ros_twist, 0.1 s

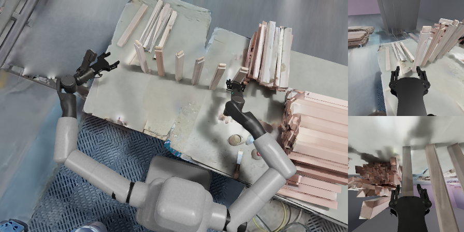R 657 -148 183, 71 0 -71, -1 100 0, 61. L 591 498 249, 82 -46 -35, -49 -87 0, 61. Camera 125 50 1447, 21 5 -98, 26 -97 0

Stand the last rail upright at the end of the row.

right_twist: {linear: {x: -0.107, y: -0.006, z: 0.082}, angular: {x: 0.00, y: 0.00, z: 0.00}}
right_gripper: {position: 0.062}
left_twist: {linear: {x: 0.000, y: 0.000, z: 0.000}, angular: {x: 0.00, y: 0.00, z: 0.00}}
left_gripper: {position: 0.061}
